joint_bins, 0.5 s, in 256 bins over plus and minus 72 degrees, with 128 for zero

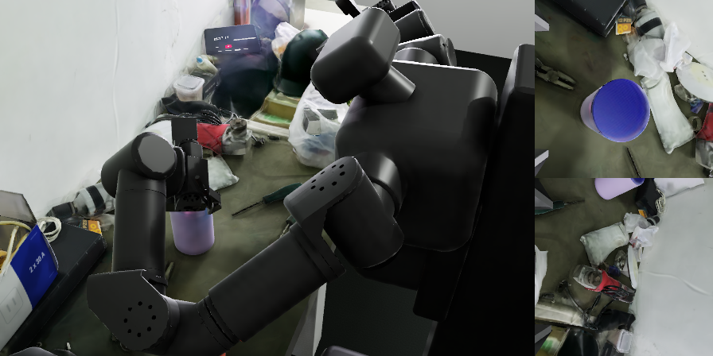R joints 22 -21 -63 -154 11 75 95, 255 -429 274, 74 32 -59, 39 -92 -1, 107. L joints -59 41 -49 -120 126 87 64, 374 76 197, 36 -33 -87, -84 -52 -15, 107. Camera -90 791 996, 28 -71 -65, -93 -36 0

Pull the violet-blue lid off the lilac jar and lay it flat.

128 128 128 128 128 128 128 255 88 111 92 140 75 130 45 255
